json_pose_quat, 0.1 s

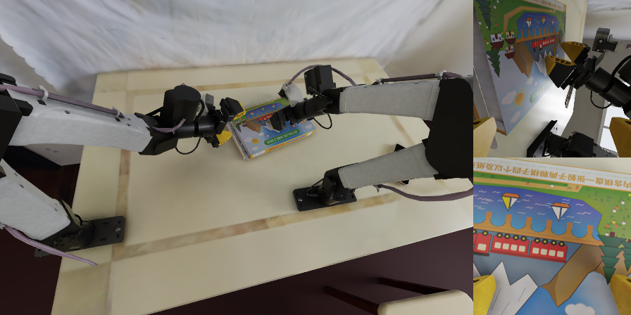R 305 -292 53, 49 21 -85, 41 -91 1, 94. L 236 -86 127, 27 -88 -39, 11 -37 92, 93. Camera -86 0 567, 42 -15 -89, -17 -98 8
{"right": {"position": [0.305, -0.292, 0.053], "rotation": [0.051, -0.939, -0.202, -0.272], "gripper": 0.094}, "left": {"position": [0.236, -0.086, 0.127], "rotation": [0.548, 0.824, 0.119, 0.082], "gripper": 0.093}}

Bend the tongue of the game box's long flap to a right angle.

{"right": {"position": [0.293, -0.291, 0.042], "rotation": [0.053, -0.944, -0.209, -0.249]}, "left": {"position": [0.235, -0.096, 0.118], "rotation": [0.547, 0.825, 0.116, 0.078], "gripper": 0.094}}
